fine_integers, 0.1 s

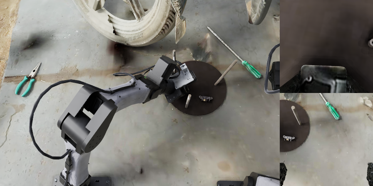R 278 -322 296, 45 0 -89, 2 -100 1, 94. L 365 -78 19, 26 -61 -75, -92 -39 1, 44. Camera -2 6 854, 38 9 -92, 3 -100 -8
27786,-32235,29627,30482,298,7324,9400,36498,-7849,1876,21798,-14431,8257,4382

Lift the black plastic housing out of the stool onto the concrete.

28045,-31349,28482,30572,-1124,6947,9400,35655,-6028,3754,21835,-14458,8156,0
